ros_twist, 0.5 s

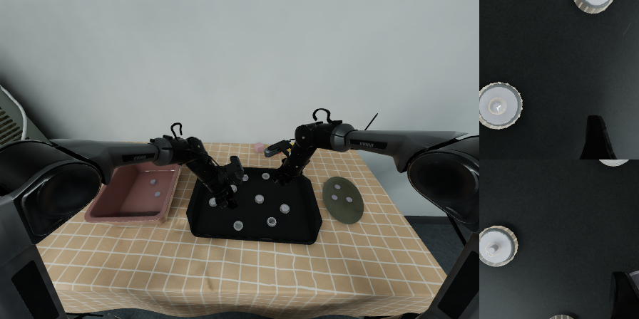R 389 -149 68, 16 8 -98, 53 -85 2, 18. L 320 33 59, -4 -46 -89, -97 -21 15, 44. Camera -2 13 534, 73 -1 -68, -1 -100 0

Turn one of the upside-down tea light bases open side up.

right_twist: {linear: {x: 0.055, y: 0.129, z: -0.002}, angular: {x: 0.07, y: -0.07, z: 0.00}}
right_gripper: {position: 0.013}
left_twist: {linear: {x: -0.084, y: 0.028, z: -0.006}, angular: {x: -0.24, y: -0.25, z: -0.45}}
left_gripper: {position: 0.044}
